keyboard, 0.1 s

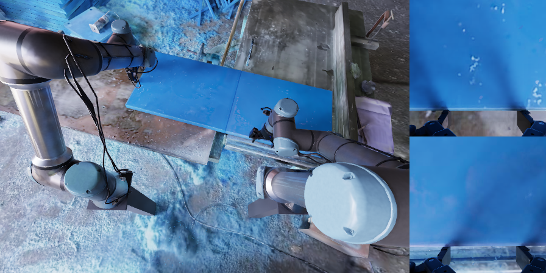R 296 889 396, 0 100 0, 96 0 -28, 88. L -354 890 808, -1 100 0, -27 0 -96, 88. Camera 908, 2 90 44, 100 -2 0

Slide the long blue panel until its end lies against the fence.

R> a4 w1 L> a6 r1 w3
